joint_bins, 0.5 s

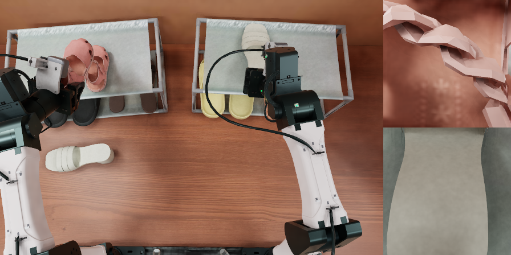R joints 11 109 115 -56 9 10, 494 -184 287, 65 -3 -76, -5 -100 0, 72. L joints 16 96 100 -47 24 24, 459 318 315, 75 -20 -62, -29 -96 -4, 53. Camera 152 6 969, 28 0 -96, 1 -100 0

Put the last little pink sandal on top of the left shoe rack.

128 128 128 128 128 128 199 127 172 179 102 95 98 110
